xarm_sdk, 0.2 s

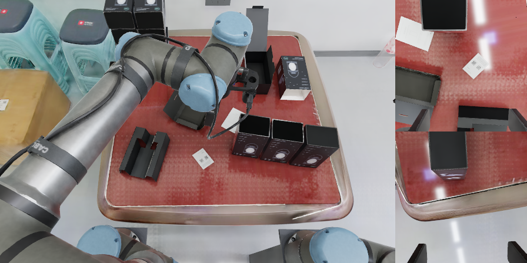R 340 -505 300, 2 14 -99, 99 -16 0, 87. L 364 17 275, 1 7 -100, -99 16 0, 87. Camera -49 54 928, 47 0 -88, 1 -100 0
right.set_servo_cartesian([340.2, -505.2, 300.4, 180.0, -7.9, 81.0])
right.set_gripper_position(848)
left.set_servo_cartesian([364.2, 17.1, 274.7, 180.0, 4.2, -99.0])
left.set_gripper_position(842)

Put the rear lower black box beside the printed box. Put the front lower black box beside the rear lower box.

right.set_servo_cartesian([340.1, -505.0, 300.4, 179.9, -7.9, 81.1])
right.set_gripper_position(847)
left.set_servo_cartesian([362.5, 88.9, 295.3, 180.0, -4.5, -98.9])
left.set_gripper_position(850)
